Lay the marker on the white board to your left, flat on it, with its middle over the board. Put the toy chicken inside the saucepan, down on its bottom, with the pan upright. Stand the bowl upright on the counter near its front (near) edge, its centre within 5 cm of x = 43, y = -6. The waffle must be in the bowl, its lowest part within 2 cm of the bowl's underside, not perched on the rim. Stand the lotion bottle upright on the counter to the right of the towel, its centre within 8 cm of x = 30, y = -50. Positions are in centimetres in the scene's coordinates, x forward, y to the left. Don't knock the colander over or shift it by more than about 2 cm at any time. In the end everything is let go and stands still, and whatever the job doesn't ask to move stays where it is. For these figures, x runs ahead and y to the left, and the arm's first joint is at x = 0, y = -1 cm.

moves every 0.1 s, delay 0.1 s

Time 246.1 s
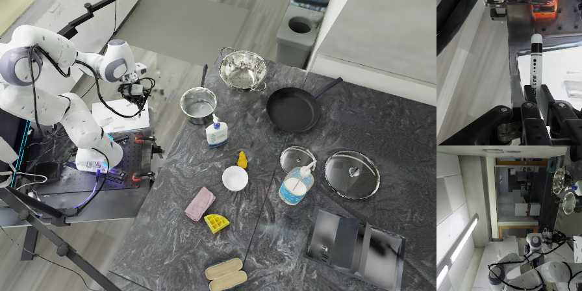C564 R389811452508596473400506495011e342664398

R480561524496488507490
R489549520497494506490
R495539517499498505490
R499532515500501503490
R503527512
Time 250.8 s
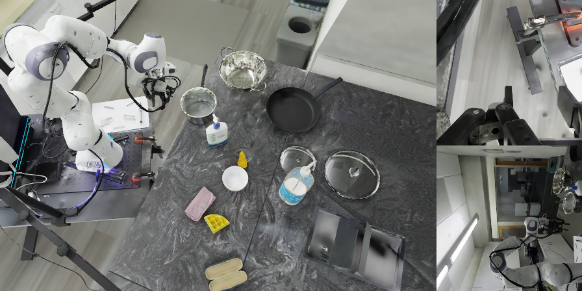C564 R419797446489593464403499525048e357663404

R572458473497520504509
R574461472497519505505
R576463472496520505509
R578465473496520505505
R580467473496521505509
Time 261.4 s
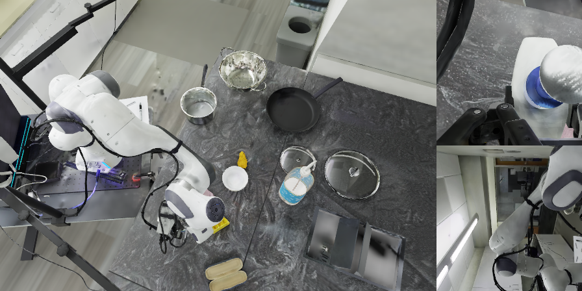C564 R444785305449586510517499599046e395678369

R493515440499504503490
R502518462499502503490
R509519478
R513516489
R513513493
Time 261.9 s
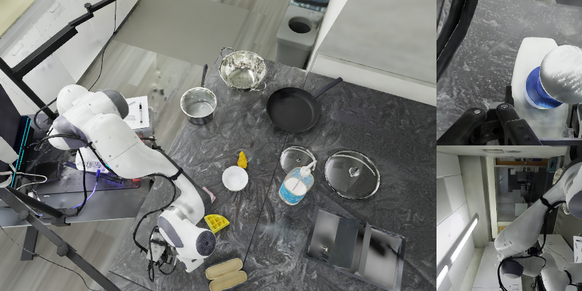C564 R438794289448585512523500597046e399685361

R512505493
R511502493
R511502493
R511502493
R511502493
R510502494
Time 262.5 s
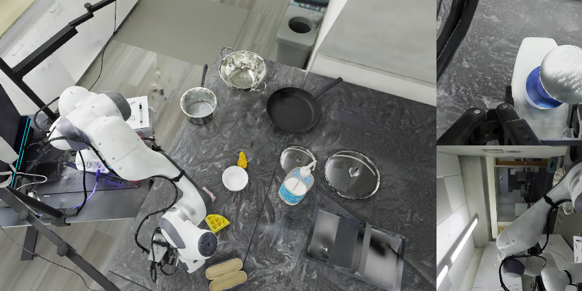C564 R440796288448585512523500597046e401687360

R508502495
R504502497
R502502499
hold
R499502501
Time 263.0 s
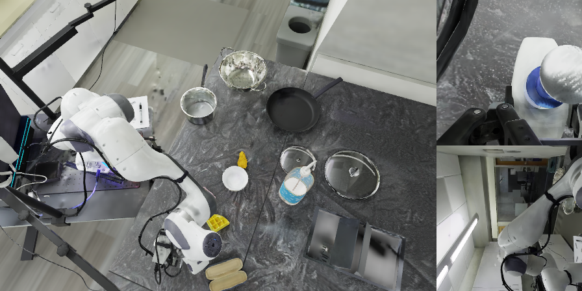C564 R442796287448585511521501598046e403689359

R498502501
R498502501
R498502501
R498502501501501500534
R498502501501501500534
R498502502501501500534
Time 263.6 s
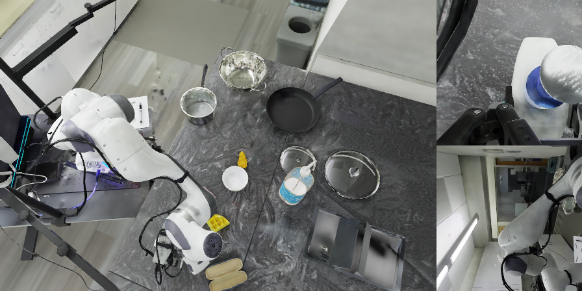C564 R442796286448584511521501598049e403689359

R497500501501501500527
R496497501500501499518
R497494501500500499509
R498494501
R498494502
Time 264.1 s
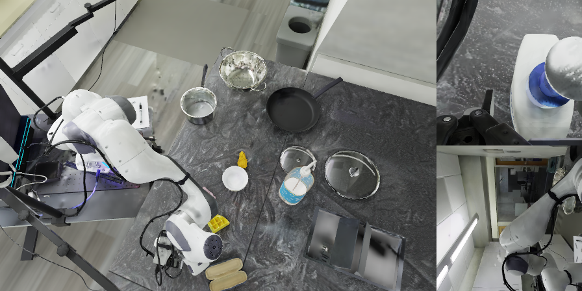C564 R442798286447584512522500598080e404690359

R498495503
R498496503
R497498503
R496500504
R496501504
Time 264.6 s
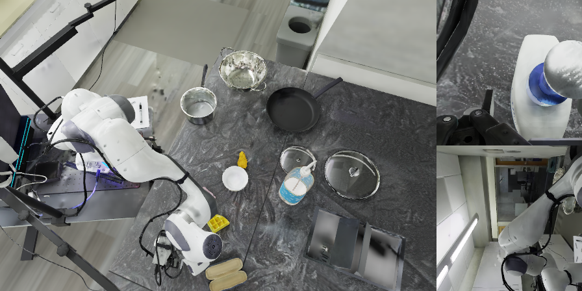C564 R442796286448585511522500598080e403689359

R504490501
R513478498
R523460496500501499500
R532446495
R543442509501502494493
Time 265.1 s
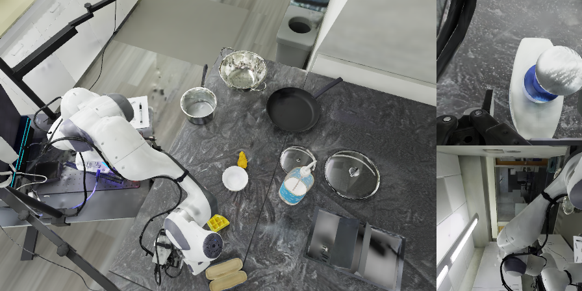C564 R444790286449585511522500598080e402688360

R552444523501503489493
R557461542501503487491
R558475555500504488500
R558490564500505490494
R556502569500505490500
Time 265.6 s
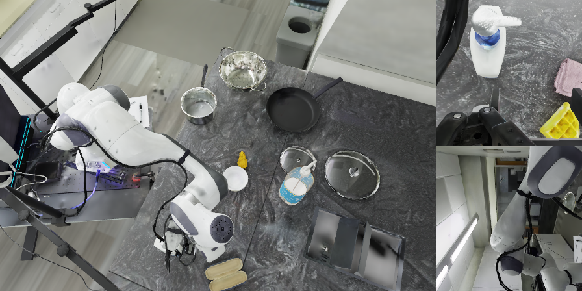C564 R466773300464592514523494597069e401684365

R555511568499505490493
R554515567499505489500
R552520566499506489493
R551524565499506488500
R547534561499506487491
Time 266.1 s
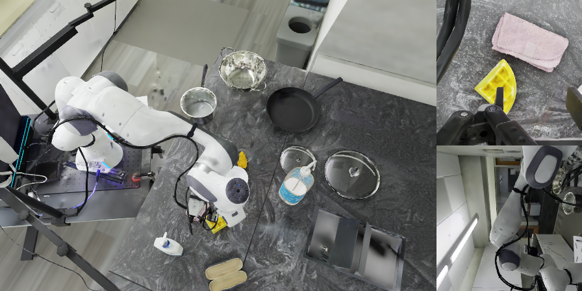C564 R487777326478596515525490596058e401681373

R544542558499506485495
R535556549500507484491
R528567542500507484495
R516570528500506487493
R509570518500505490500
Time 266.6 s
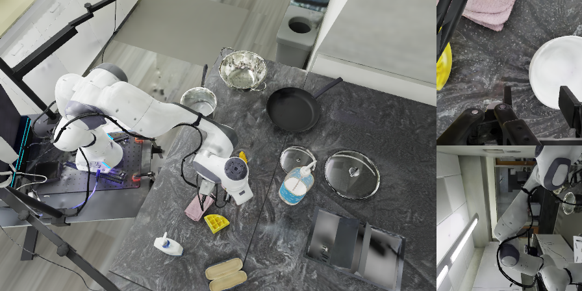C564 R501794344497599516527485595048e402680377

R506559510500504494500
R506549505500502497500
R507539503
R509533503
R509523502
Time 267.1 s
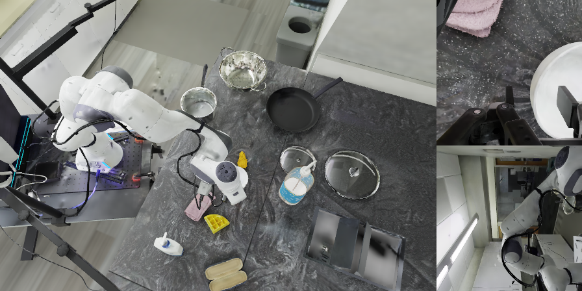C564 R501813348504599516530484594046e406683377

R509516501
R508510500
R508507499
R508507499
R508507499
R508507499
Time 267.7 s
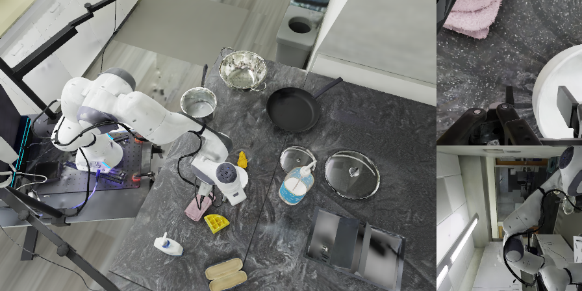C564 R502816349504599516530483594046e408685376

R507506499
R506504499
R505501499
R503500499
hold
